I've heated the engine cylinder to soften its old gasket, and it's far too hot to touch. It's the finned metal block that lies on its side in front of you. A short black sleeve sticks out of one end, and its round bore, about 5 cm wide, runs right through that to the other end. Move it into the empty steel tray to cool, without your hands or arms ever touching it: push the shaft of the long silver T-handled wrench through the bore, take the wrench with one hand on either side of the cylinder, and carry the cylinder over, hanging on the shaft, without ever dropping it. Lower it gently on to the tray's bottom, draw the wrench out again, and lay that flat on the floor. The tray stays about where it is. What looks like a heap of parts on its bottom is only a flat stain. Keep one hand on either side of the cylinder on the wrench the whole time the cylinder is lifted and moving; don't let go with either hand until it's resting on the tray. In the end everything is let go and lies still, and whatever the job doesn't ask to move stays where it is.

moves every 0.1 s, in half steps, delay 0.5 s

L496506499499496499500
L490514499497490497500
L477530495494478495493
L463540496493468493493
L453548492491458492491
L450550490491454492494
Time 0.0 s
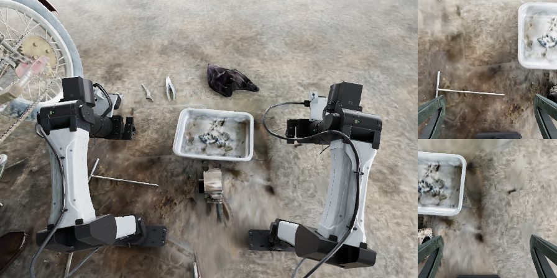C559 R572641340501587549600501497098 L427643344504589545600498495098

L448550488491452492492
L448550488491450492495
L448550488491450492492
L447554490490450493494
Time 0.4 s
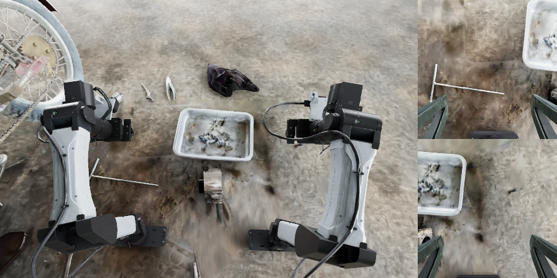C559 R572641340501587549600501497098 L424649344502591540600495505091

L447558490488450492492
L446562491487450491494
L446564491487450491491
L447562490487450491494
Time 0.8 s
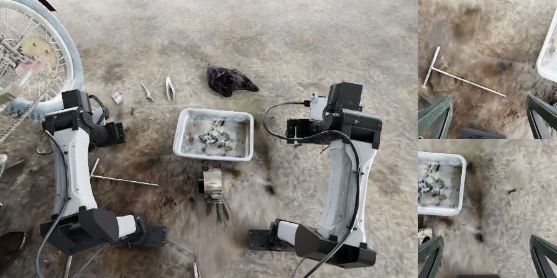C559 R572641340501587549600501497098 L416659342498594534595491529081

L448562488487450491492
L447562490487450491494
L447564490484450491492
L448564488484450491494
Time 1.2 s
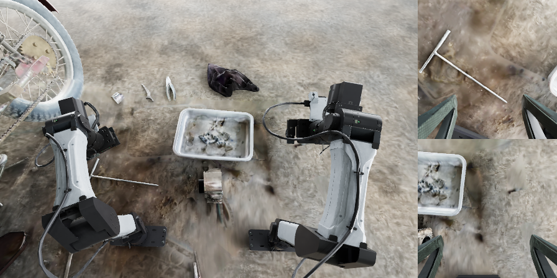C559 R572641340501587549600501497098 L408668341495596528585490552071

L448564488485450492492
L447562487485448492494
L450560487485450492492
L454556488487456494494
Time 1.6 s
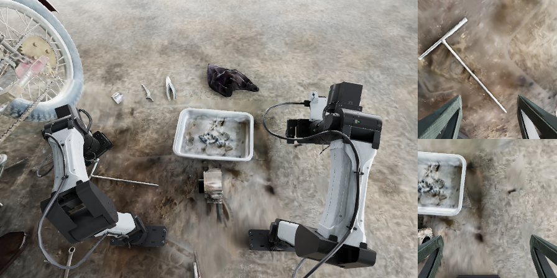C559 R572641340501587549600501497098 L401677340494598521571489570062

L463544490491464495500
L469536493493470496494
L473530494493474496494
L476528494494476497500
